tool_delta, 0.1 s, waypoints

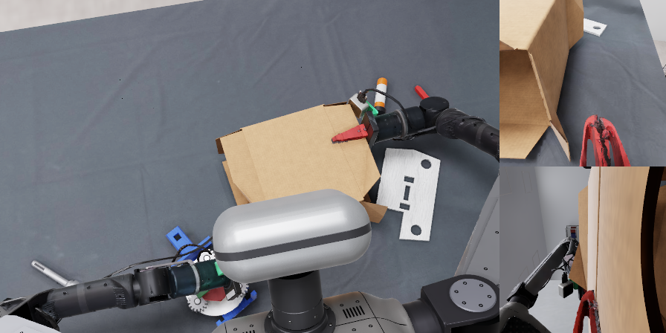R 190 1147 511, -97 0 -26, 0 100 0, 3. L 19 1175 248, 88 40 27, 30 -1 -95, 0. Camera 1287, 0 93 37, 100 0 0

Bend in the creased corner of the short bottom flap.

R500501498500500500497 L502493505500500500500
